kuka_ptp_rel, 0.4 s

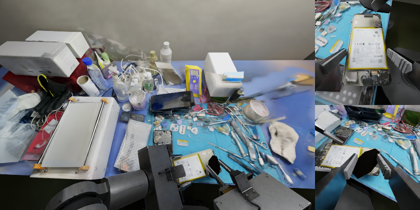R joints 140 -91 -23 69 -1 -51 -81, 450 -67 78, 67 30 -68, 40 -92 -2, 35. L joints -113 -100 148 -54 -40 36 36, 442 26 46, 18 -66 -73, -96 -27 0, 73. Camera 434 93 466, 50 4 -86, 3 -100 -3

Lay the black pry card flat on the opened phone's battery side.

R: GRIP(32.1)
L: PTP_REL {A1 -0.53, A2 -1.85, A3 0.21, A4 2.61, A5 -0.01, A6 -0.75, A7 0.45}
L: GRIP(63.2)
